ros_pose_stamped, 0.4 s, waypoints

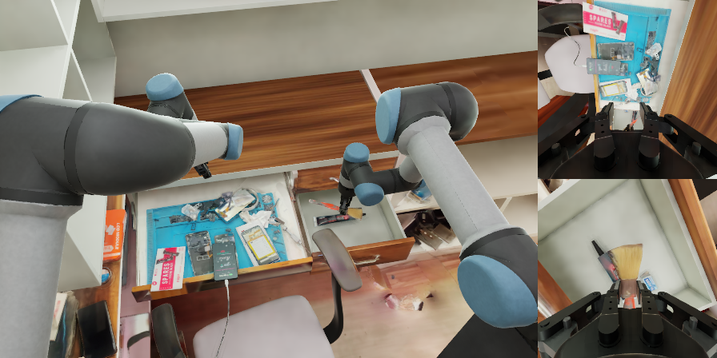R 645 -392 146, 1 0 -100, -73 68 0, 24. L 685 75 532, -3 -21 -98, 99 -14 0, 42. Camera -119 229 1431, 59 -25 -77, -39 -92 0
right_pose: {position: {x: 0.6453, y: -0.3917, z: 0.1456}, orientation: {x: -0.399, y: 0.917, z: -0.001, w: 0.003}}
right_gripper: {position: 0.0237}
left_pose: {position: {x: 0.6845, y: 0.0747, z: 0.5322}, orientation: {x: 0.749, y: 0.654, z: -0.080, w: 0.070}}
left_gripper: {position: 0.0419}

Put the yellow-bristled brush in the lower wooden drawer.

right_pose: {position: {x: 0.6076, y: -0.4626, z: 0.0633}, orientation: {x: -0.569, y: 0.822, z: 0.000, w: -0.002}}
right_gripper: {position: 0.0000}
left_pose: {position: {x: 0.6845, y: 0.0747, z: 0.5321}, orientation: {x: 0.749, y: 0.654, z: -0.081, w: 0.070}}
left_gripper: {position: 0.0420}
